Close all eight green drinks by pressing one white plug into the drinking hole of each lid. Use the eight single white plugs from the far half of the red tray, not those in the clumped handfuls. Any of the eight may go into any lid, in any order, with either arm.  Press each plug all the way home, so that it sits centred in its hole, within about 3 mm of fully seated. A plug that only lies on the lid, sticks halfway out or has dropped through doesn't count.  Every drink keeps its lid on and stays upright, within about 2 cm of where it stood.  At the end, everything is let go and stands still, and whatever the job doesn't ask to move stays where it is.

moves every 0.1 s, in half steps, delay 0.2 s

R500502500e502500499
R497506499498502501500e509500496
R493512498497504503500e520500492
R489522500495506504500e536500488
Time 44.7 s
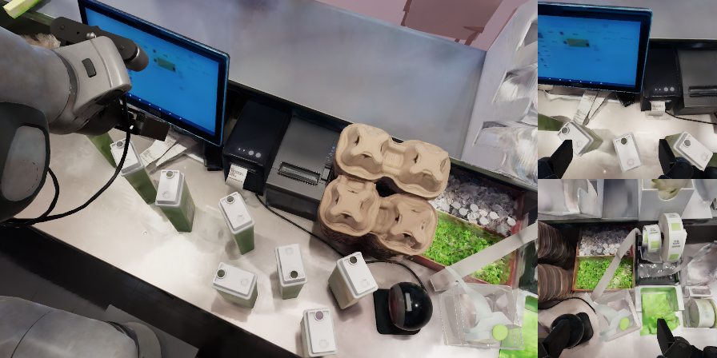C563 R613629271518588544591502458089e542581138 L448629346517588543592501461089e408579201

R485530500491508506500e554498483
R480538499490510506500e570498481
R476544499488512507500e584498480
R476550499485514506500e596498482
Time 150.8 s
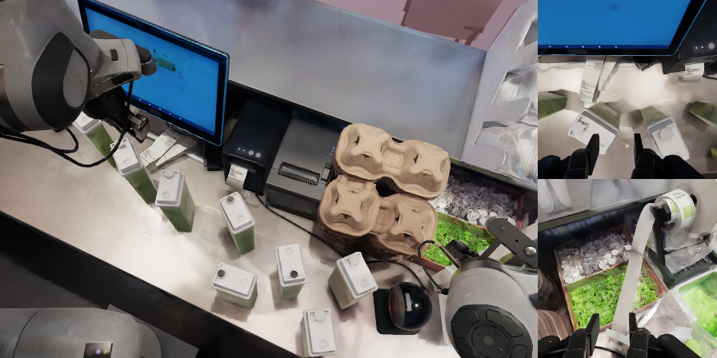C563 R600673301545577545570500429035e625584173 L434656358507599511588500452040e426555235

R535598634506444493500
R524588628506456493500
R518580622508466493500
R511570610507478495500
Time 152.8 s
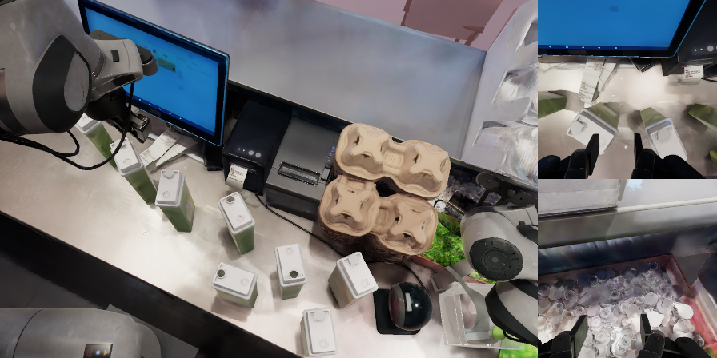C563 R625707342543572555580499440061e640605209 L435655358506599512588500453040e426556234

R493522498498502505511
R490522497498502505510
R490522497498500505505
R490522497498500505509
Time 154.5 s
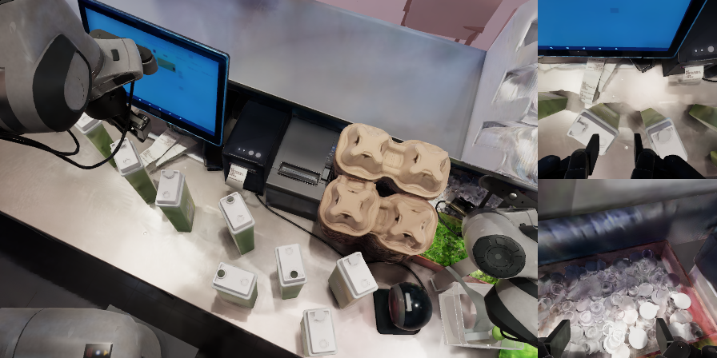C563 R626711340541575552578500438088e641608209 L435655358506599512588500453040e426556234

R504498500
R504498500
R504498500
R504496500
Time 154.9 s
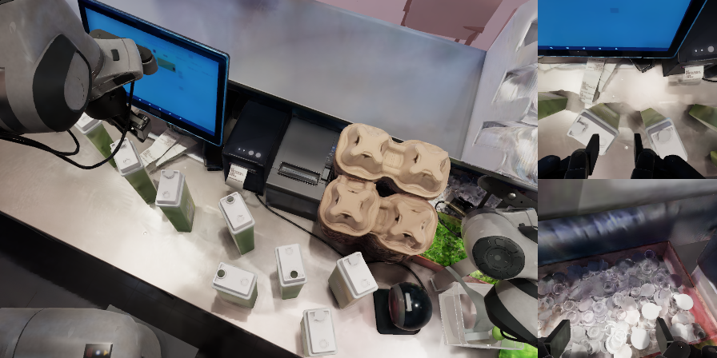C563 R626711341541574553579500438088e641608209 L435655358506599512588500453040e426556234

R504496500
R504498499
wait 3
R503502501
R505506502
R507510506
R506514509
R504512509
R500512511
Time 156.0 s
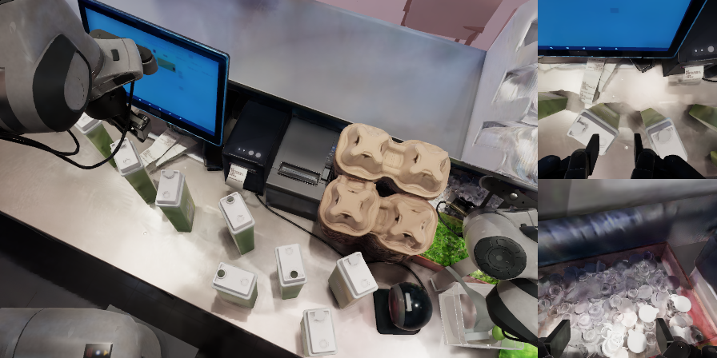C563 R627712341541574553579500438088e641608209 L435655358506599512588500453040e426556234

R494508507
R490506502
R486506497
R484506493
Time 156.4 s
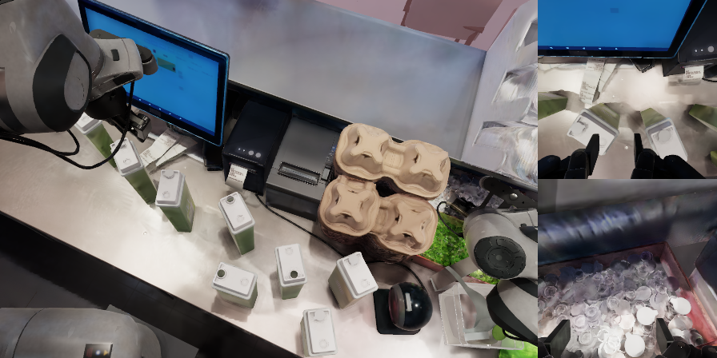C563 R628713341542574553579500438088e641608210 L435655358506599512588500453040e426556234

R484506493
R486504492
R489504494
R491504495
R491502493
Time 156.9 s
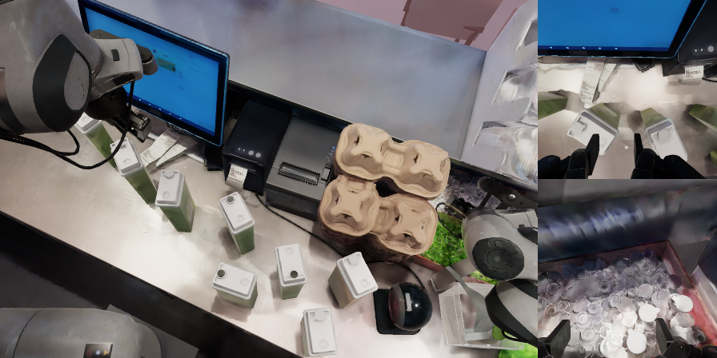C563 R627713341541574553579500439088e641608210 L435655358506599512588500453040e426556234

R489500494
R490496491500502500493
R493494492500502500493
R496492491500502500487
R498488490500502500493
R498486490500504500485
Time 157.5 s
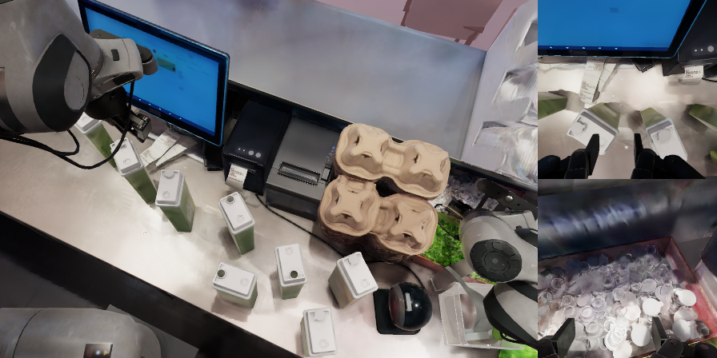C563 R625714340540575553579500439079e641608210 L435655358506599512588500453040e426556234

R498486490499504498491
R499484487499504498481
R499486486499504498488
R501488487499504498470
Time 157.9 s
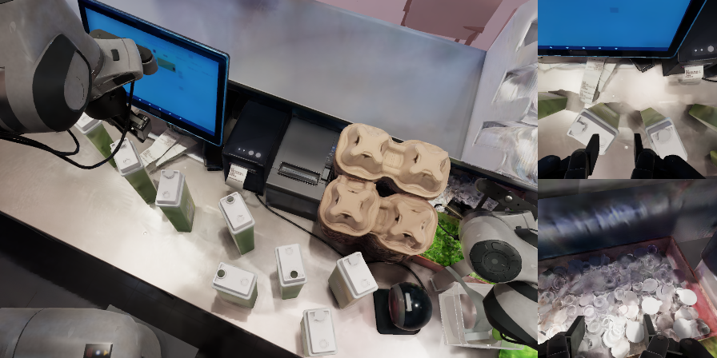C563 R624713340540574553579501439062e641608210 L435655358506599512588500453040e426556234

R501490487499504498479
R502490488499504498480
R502492488500504500489
R500494489
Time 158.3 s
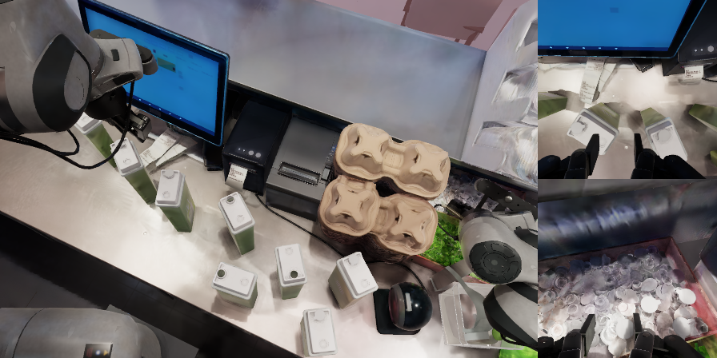C563 R624712340541574554579500439034e641607209 L435655358506599512588500453040e426556234

R503494490
R504494494
R503494497
hold
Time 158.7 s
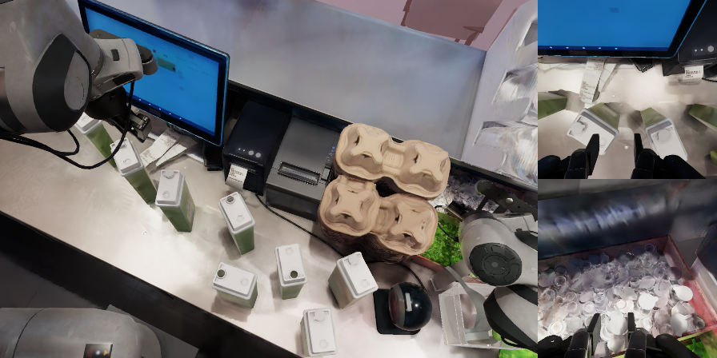C563 R624712338541574553579501438032e641607208 L435655358506599512588500453040e426556234

hold
hold
hold
hold
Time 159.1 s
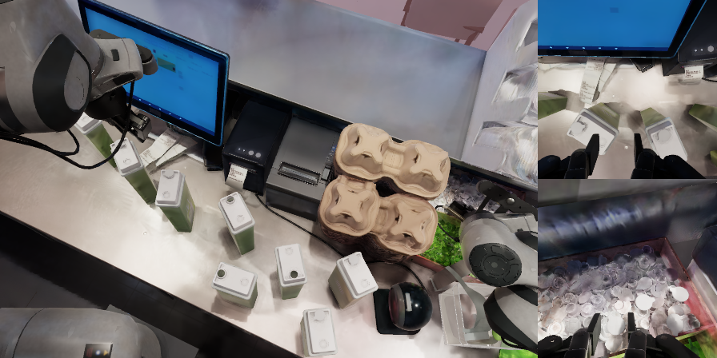C563 R625711338542574553578500438032e641607208 L435655358506599512588500453040e426556234

hold
R501502502498500501469
R501502502498500501469
R501502502498498501471
R501500504499498498481
R501500504499498498483
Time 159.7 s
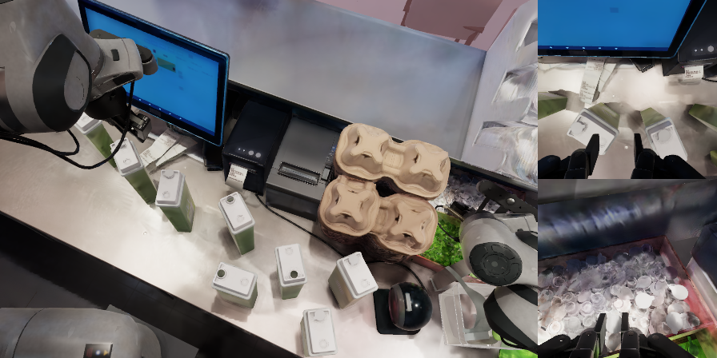C563 R624711338541574552578501437017e641607208 L435655358506599512588500453040e426556234

R501500504499498498483
R501500504499498498483
R501500504
R501500504
hold
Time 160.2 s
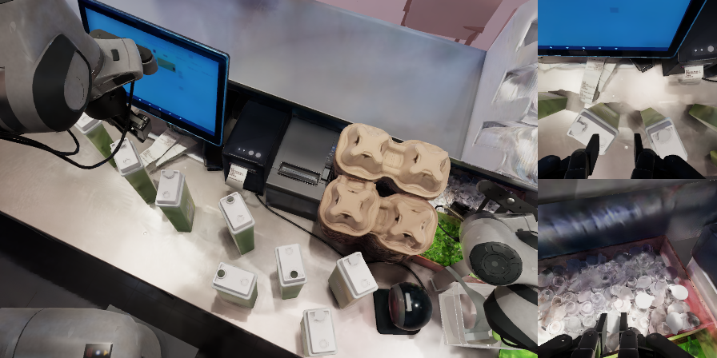C563 R624711338542574552578500438017e641607208 L435655358506599512588500453040e426556234

hold
hold
hold
R497502503
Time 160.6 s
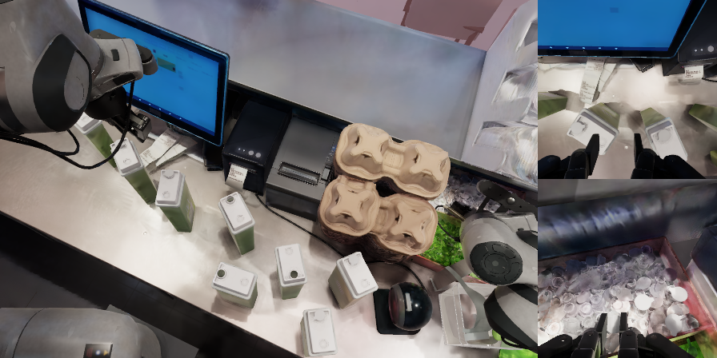C563 R625711338542574552579500438017e641607208 L435655358506599512588500453040e426556234

hold
hold
hold
hold
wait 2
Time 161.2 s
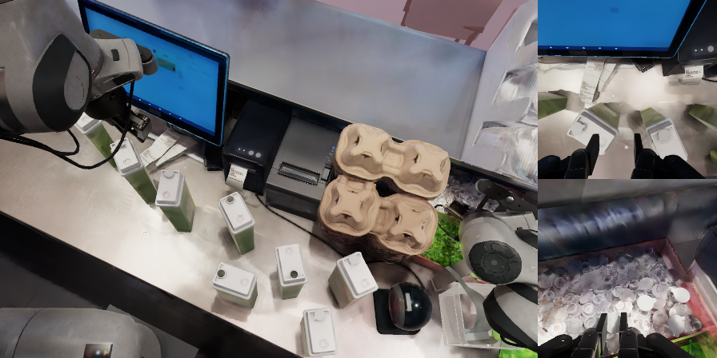C563 R624711339542574553579500438017e641607209 L435655358506599512588500453040e426556234

hold
R500498504
R498494512
R490486513502504499490
R482478514506508498490
R472468507507510495490
R466464501509512496490
R460456481510504494490
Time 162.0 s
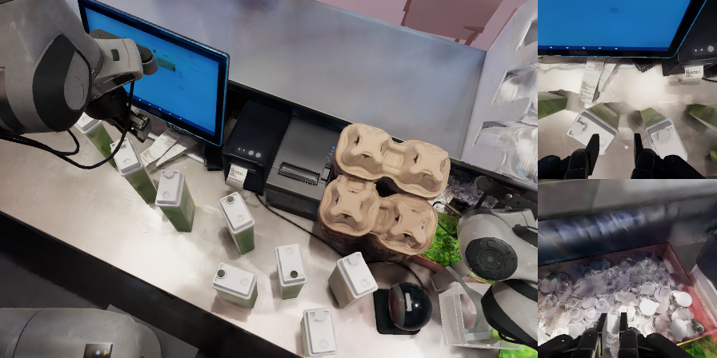C563 R624709341544573553578499437017e640606210 L435655358506599512588500453040e426556234

R458450465510498494490
R460438441514488492490
R464426420515480490490
R462412392512480491490
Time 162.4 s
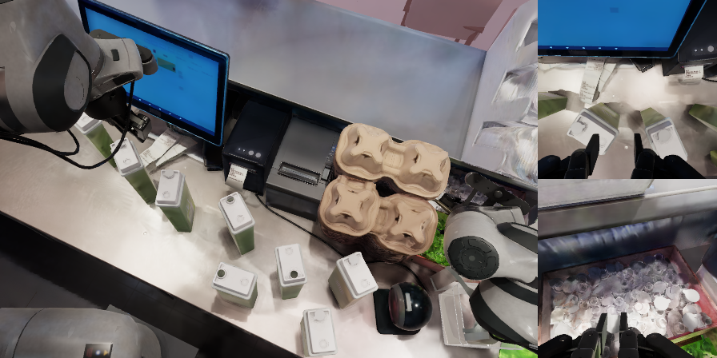C563 R616704340545570556578500437017e640604208 L435655358506599512588500453040e426556234

R453406375507482495490
R442398357496496501490
R435398345487508505490
R425402341478522511490
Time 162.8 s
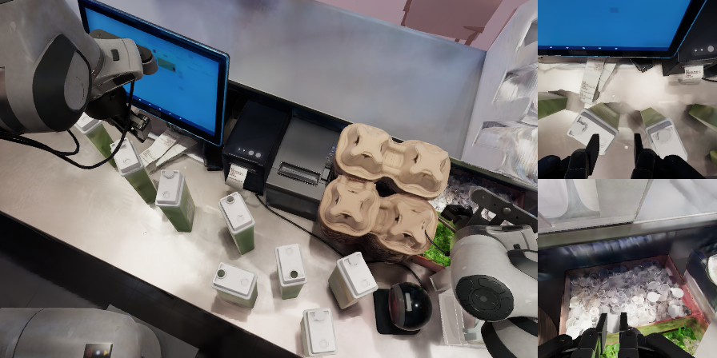C563 R611690328542566562582502442017e637597193 L435655358506599512588500453040e426556234

R422406339474532510490
R417418348476536509490
R410424359480534508490
R405438383487526505490
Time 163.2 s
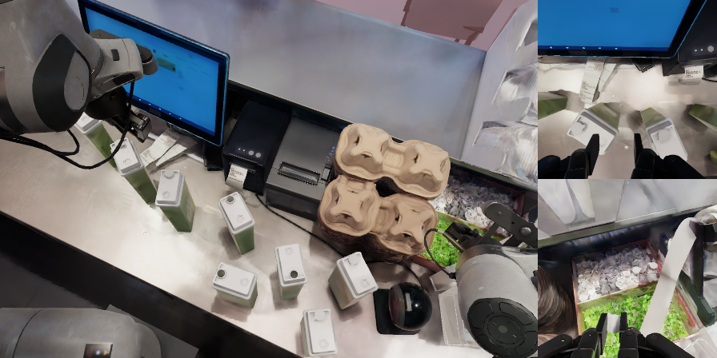C563 R599673307544575549572502431017e629587178 L435655358506599512588500453040e426556234

R399446402495522504490
R382460428499510503490
R362470449501500502490
R341480472502490499490
